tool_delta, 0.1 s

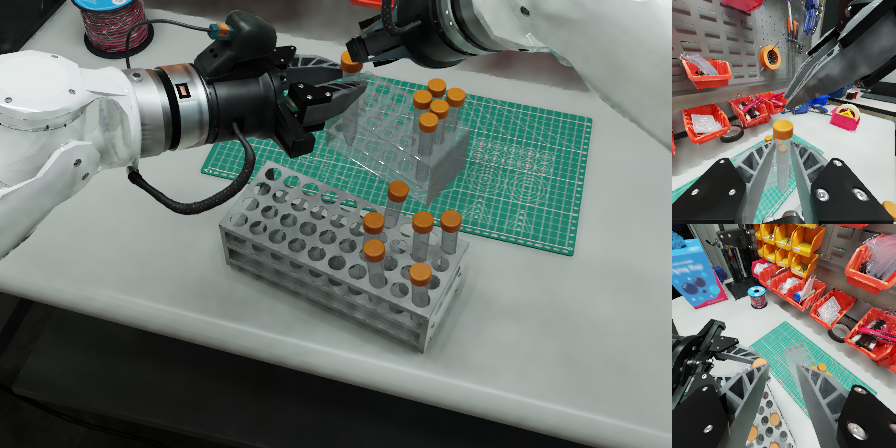R 47 491 569, -36 70 62, 86 0 51, 31. L 11 543 566, 85 27 45, 47 -2 -88, 15. Camera 765, 0 80 60, 100 0 0

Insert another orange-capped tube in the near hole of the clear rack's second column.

R507492488500501499501 L515495516500501501485
